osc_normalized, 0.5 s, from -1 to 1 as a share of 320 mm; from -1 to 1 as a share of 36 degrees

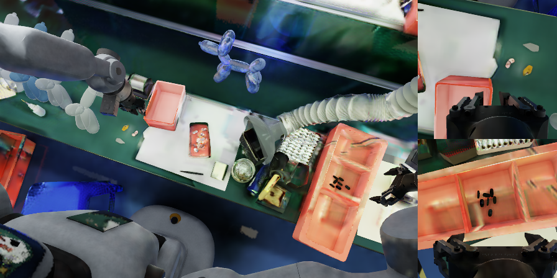R 437 -671 150, 4 10 -99, 94 -35 0, 100. L 434 168 123, 8 -4 -100, -18 98 -5, 28. Camera 144 -198 966, 31 11 -94, 33 -95 0

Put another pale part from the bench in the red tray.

[0.000, 0.000, 0.000, 0.000, 0.000, 0.000, -1.00, -0.091, 0.091, 0.009, 0.050, 0.093, -0.135, 0.43]
